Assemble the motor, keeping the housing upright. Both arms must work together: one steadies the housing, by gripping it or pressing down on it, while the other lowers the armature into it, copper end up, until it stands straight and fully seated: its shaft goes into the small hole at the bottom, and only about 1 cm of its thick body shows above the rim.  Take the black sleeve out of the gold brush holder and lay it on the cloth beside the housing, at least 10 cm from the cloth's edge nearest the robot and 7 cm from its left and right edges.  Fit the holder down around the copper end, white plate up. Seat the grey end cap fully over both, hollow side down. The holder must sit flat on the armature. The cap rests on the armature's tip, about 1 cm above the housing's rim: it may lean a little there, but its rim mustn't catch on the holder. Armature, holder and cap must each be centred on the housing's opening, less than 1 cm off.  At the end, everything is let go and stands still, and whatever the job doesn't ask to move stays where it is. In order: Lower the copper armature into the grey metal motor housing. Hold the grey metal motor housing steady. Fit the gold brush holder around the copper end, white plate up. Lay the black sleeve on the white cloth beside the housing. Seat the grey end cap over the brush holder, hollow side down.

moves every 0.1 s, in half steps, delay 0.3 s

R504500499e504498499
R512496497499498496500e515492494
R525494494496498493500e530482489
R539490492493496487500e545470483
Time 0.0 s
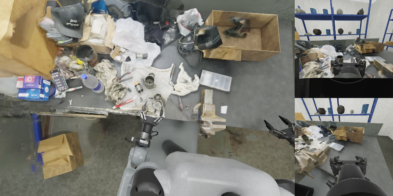C581 R675722258479559578597500526090e625698138 L510717278525526593596502473089e467664129

R550484492492494483500e561460479
R558476494491492482500e573448478
R563472497490492478500e584436480
R565466507490488476500e593424486
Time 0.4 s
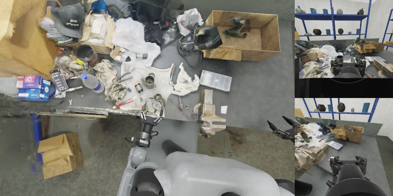C581 R682720257481563576596494529090e633692136 L510717278525526593596502473089e467664129

R562458516488484474500e602414496
R559452531487482472500e609402506
R549448550489478472500e610394521
R535450566489476474500e610388539
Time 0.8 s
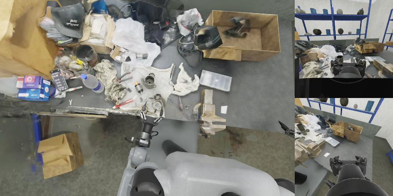C581 R695713258486570570591481536090e650678134 L510717278525526593596502473089e467664129

R516452585488474476500e607384558
R494458602488468478500e603384578
R467466619491464480500e594390599
R441482630492464483500e582398618
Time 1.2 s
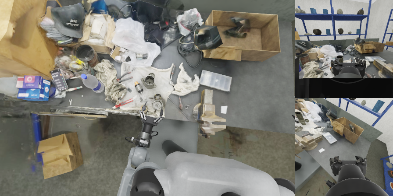C581 R703702271489577563580469551090e670658141 L510717278525526593596502473089e467664129

R410498637493462489500e568410636
R380516640492460494500e554426654
R350536637491458498500e538446666
R319552628492456502500e522466674
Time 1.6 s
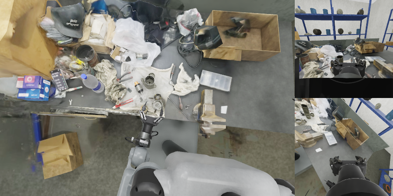C581 R693696297483580557562463569090e686639162 L510717278525526593596502473089e467664129

R293568612492458508500e504486676
R272576595493460514500e486504672
R257584574492462518500e471524668
R246588547491464521500e456542659
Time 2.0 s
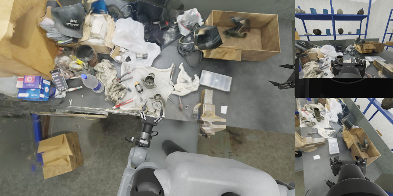C581 R665703321470582549544466583090e692631189 L510717278525526593596502473089e467664129

R238586525489468523500e443556646
R237580502488470528500e431566632
R241570483489472530500e425572615
R255560467486478528500e418576596
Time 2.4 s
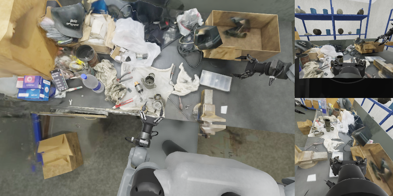C581 R611720335446577533525476594090e684637223 L510717278525526593596502473089e467664129

R268546453486480528500e417576580
R285534447488482528500e419574563
R309526444488486526500e422568550
R332516444489490523500e429560538
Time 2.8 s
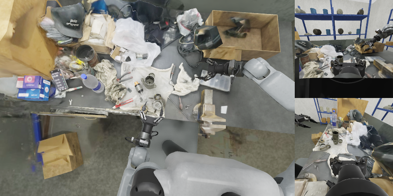C581 R562732331427567518513488598090e670650243 L510717278525526593596502473089e467664129

R360510450490492519500e439552527
R391504457492492516500e449542519
R421500470493496512500e462530511
R455500484496498507500e477518508
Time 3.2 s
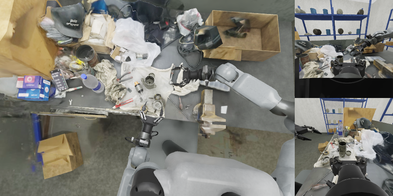C581 R528736320417555507507497600090e657662251 L510717278525526593596502473089e467664129

R480500493e490508502
R496500499
hold
hold
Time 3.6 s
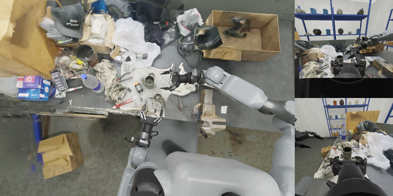C581 R517736316414550504504500600090e651666253 L510717278525526593596502473089e467664129

hold
R494506501 L490502509500510510490
R488514503 L481506517502520518490
R478528503 L459510533507538535468
R472540503 L444518542506554550473
R467544502 L431518554507558556475
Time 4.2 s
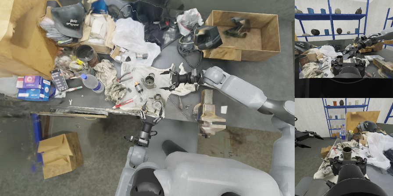C581 R516737317413550504505500600090e649668254 L508717280531527591594508466081e459663134

R467542500 L431516554507558556488
R465536500 L431516554509556555489
R463534499 L429518554509558555494
R461528499 L429520554507558554492
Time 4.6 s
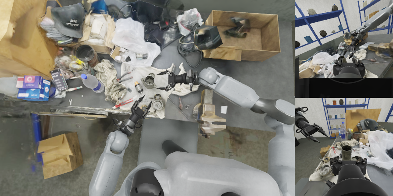C581 R511744318413550504505500600090e643671255 L497721288555540574562540432048e436660153

R463524499 L427518557507556556495
R465522498 L431520554507556556495
R467520500 L433522553507558554500
R475514498 L443538555507558554500
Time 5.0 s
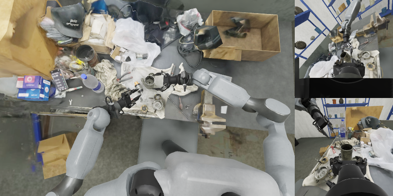C581 R504750318413550504505500600090e636674257 L483724299562560550507559420038e419650179

R483510498 L454556555507558554500
R491506498 L478580546504552549500
R498504499 L495598540502544543500
L506604525501538537500
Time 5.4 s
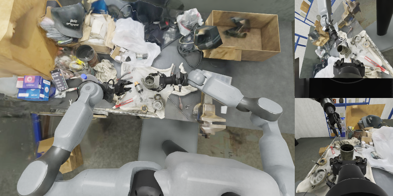C581 R499752318413550504505501600090e632676258 L474729309553579531457557430036e413636206

L512598522501532531500
L510570514499522521500
L504542509499512513500
L498518509501504506500
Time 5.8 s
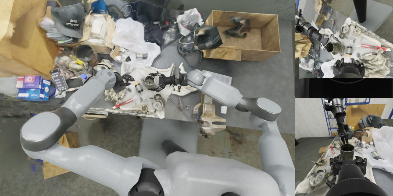C581 R499753318413550504505500600090e631676258 L475749319535592519421540454036e422619241

L500506502
hold
hold
hold
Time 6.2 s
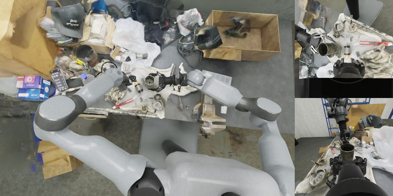C581 R499753318414550504505500600090e631676258 L476754320531594517416535458036e427619251

L503510505
R500500498 L505520505
L508538506
L510550508500498500500
L510544506
L507534504
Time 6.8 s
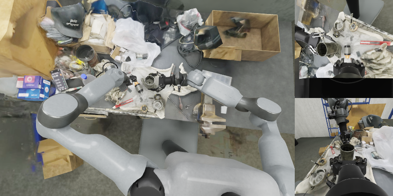C581 R499753318414550504505500600090e631676258 L477758322531594517416535458036e429621254

L506520507
L503510503
R500500498500500500466 L500504502500498500464
R500500500500500500466 L500502502500498500464
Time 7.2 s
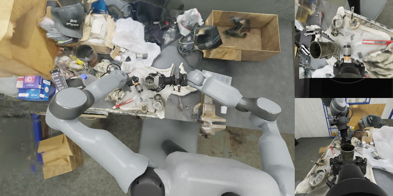C581 R499753318413550504505500600090e631676258 L479765322531594517416535458036e433624259

R500502500500500500476 L500500500500500500476
R502502500500500500493 L500500500500500500477
R502502500500500500494 L500500500500500500477
R502502500500500498494
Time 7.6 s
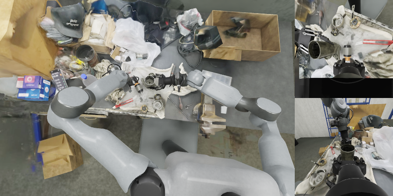C581 R498753318413550504505500600063e631676258 L479766323531594517417535457024e433624259

R502502500500500498494 L493486498
R502502500500500500504 L488470495
L483434496512504499490
L485404499526510496490
L496390501543518490490
L509388504556524486490
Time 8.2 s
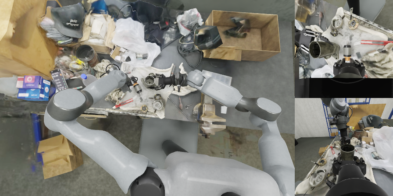C581 R498753318413550504505500600063e631676258 L476762322530594518416535459024e430623254

L513386503562524485490
L514384505562524485490
L514384509562524485490
L510378514565524486490
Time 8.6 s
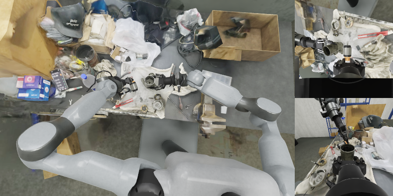C581 R498753318413550504505500600063e631676258 L473738322540579546414549491024e416628221

L519386512565518497490
L529398509567510504490
L563418497565502513490
L579436493562492520490
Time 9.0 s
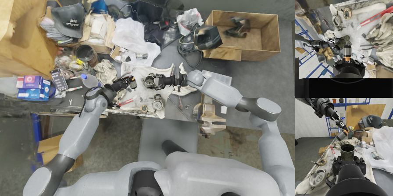C581 R498753318413550504505500600063e631676258 L475715323553550568418549529024e414646191

L603450485561492520490
L610452486561492520490
L599488484548500513490
L585514487538508503490
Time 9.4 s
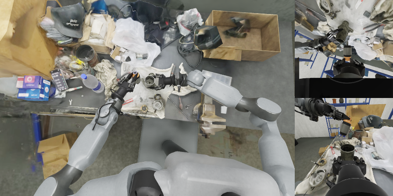C581 R498753318413550504505500600063e631676258 L488702322545521587411516542024e418655183

L539526499521504501490
L509518504506500499490e529546483
L498498507e517522486
L497488505
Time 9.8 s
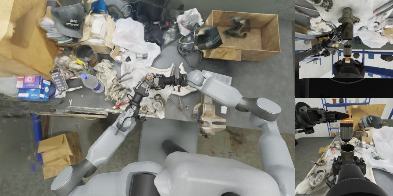C581 R498753318413550504505500600063e631676258 L504705318546501589411498546024e423668185

L499486504
L501488504
L501488504
L501488504
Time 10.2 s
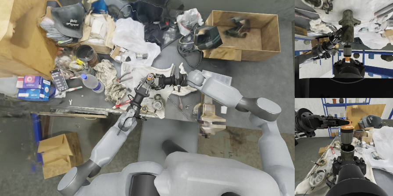C581 R498753318413550504505500600063e631676258 L504706318546501589411498546024e426672184

L503486503
L503486503
L502488501
L500488502
L500488502
L502490501
L502490501
L502490501
L502490501
L502490501
L502490501
L502490501
L500492502
L500496502
L499496502
hold
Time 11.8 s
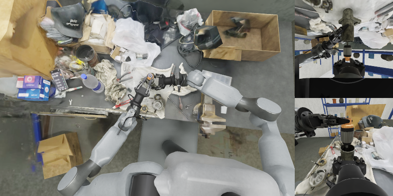C581 R498753318413550504505500600063e631676258 L504705318546500589411498546024e426672184

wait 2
L499510502
L497522505
L499534502
L498538500e525534486
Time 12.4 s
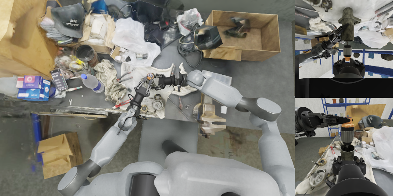C581 R498753318413550504505500600063e631676258 L504704319546499589411498546024e427674184

L500536500e529534483
L496530501
L497520503
L500516500
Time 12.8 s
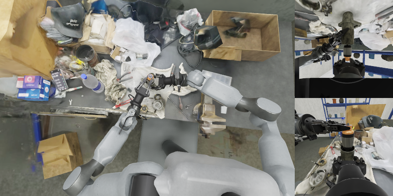C581 R498753318413550504505500600063e631676258 L504711319546499589411498546024e430678183

L502510500e513512493
L502506500e510510491
hold
L498504499
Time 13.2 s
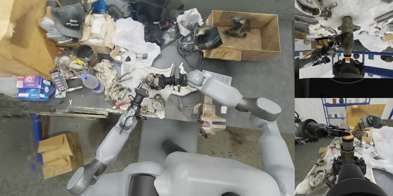C581 R498753318413550504505500600063e631676258 L504714319546499589411498546024e432680182

L500504498
L500504498
hold
hold
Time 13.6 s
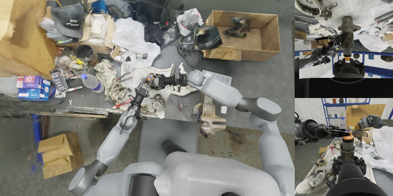C581 R498753318413550504505500600063e631676258 L504714319546499589411498546024e433682181

L500510500
L500518500
L500528500
L502532500
L500528500e525524492
L500522500e524522490
L497514503
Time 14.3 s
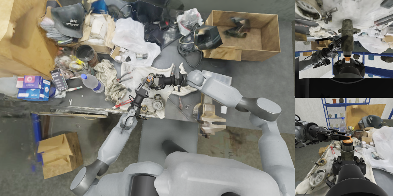C581 R498753318413550504505500600063e631676258 L504719319546500589411498546024e435683180

L499510502
hold
hold
hold
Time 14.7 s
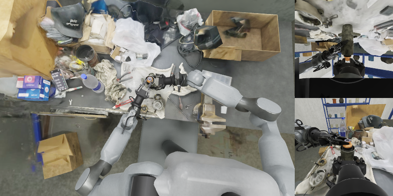C581 R498753318413550504505500600063e631676258 L504722319546500589411498546024e438686179

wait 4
L500500500500500500516
L500500500500500500516
L500502500500500500514
L497512497
L497510497
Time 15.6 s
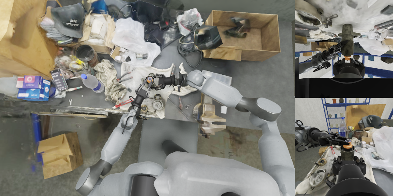C581 R498753318413550504505500600063e631676258 L504721319546498589411498546035e438687180

L498510499
L498510499
L498510499
L498510499
L498510499
L500508498
L500504498
hold
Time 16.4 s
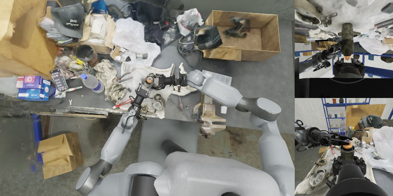C581 R498753318413550504505500600063e631676258 L504721319546498589411498546039e438687179

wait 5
L492500483
L484500467
L469506433498498500506
L459510407496498501506
L468538393485492506519e510450405
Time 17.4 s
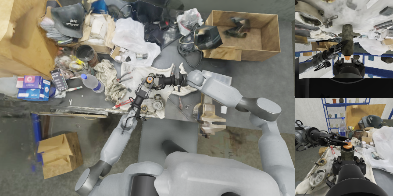C581 R498753318413550504505500600063e631676258 L503722316546499589411498546039e437683176

L478558392478486510516e531460398
L485564388475482508526
L484566391474482511518
L487570396475484508511
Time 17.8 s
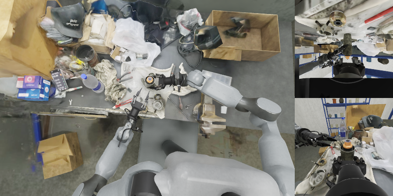C581 R498753318413550504505500600063e631676258 L496730295541509591409499541058e437674162

L488572402479486507500
L489574429487492505500
L486576452492498502500
L486556477
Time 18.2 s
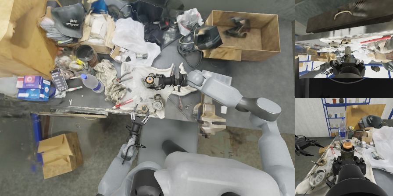C581 R498753318413550504505500600063e631676258 L493744275528527592405498530075e442668149

L492538483
L498516492
L501506498
hold
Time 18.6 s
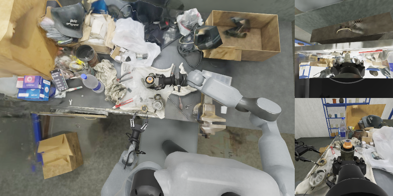C581 R498753318413550504505500600063e631676258 L490755268527530591404498529075e445668146

hold
hold
hold
hold
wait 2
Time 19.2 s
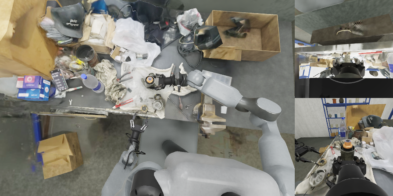C581 R498753318413550504505500600063e631676258 L490756268527531591404498529075e446670146

L504508507502494500500
L506516515502490500500
L511530530500480500500
L513540544498474500500
L517532543500484498500e522552530
L509522537500494500500e493534539
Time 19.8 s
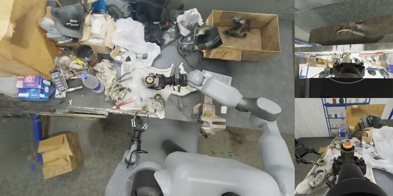C581 R498753318413550504505500600063e631676258 L491759271520530593402498521075e450675147

L500514525
L501508514
L497506505500500500460
L498504500500500500460e471498524
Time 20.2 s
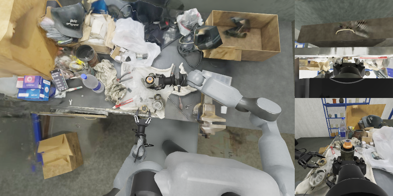C581 R498753318413550504505500600063e631676258 L494764279513530595401498514075e454683151

L498502500498500500460e470496522
L500500500498500500460
L500500500500498500460
L500500500500500500460
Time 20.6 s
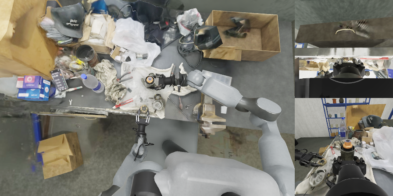C581 R498753318413550504505500600063e631676258 L494764279513530595401498514051e452684153

hold
hold
hold
L498488500
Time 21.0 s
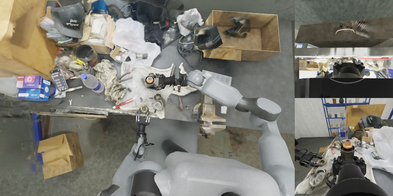C581 R498753318413550504505500600063e631676258 L494764279513530595401498514051e451683154

L498476500
L498440500502494483490
L497412503504490466490e465458492
L501392506508486440490e467454490
L502388508509484420490
L501406514502490413490
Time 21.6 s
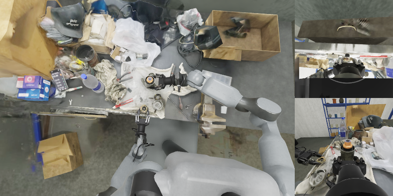C581 R498753318413550504505500600063e631676258 L493757279512529595401507511051e448679153

L500422525497496412490e480466495
L500434533495502411490e500478482
L496442534493504411490
L492450537492506416490
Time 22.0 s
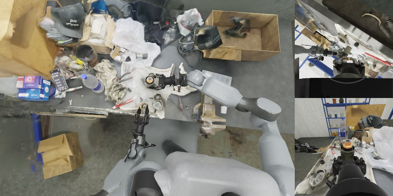C581 R498753318413550504505500600063e631676258 L493739281518520596421561502051e440671153

L496452536492508416490
L496454536492508416490
L494454536491508414490
L495456538489508414490
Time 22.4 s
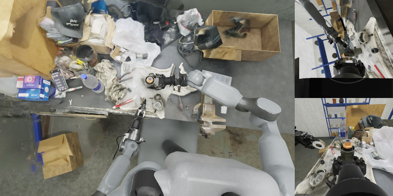C581 R498753318413550504505500600063e631676258 L493729288533508594486599497051e439669154

L498460542490508416490
L506468548488510416490
L514478550485514415490
L520482557485516415490
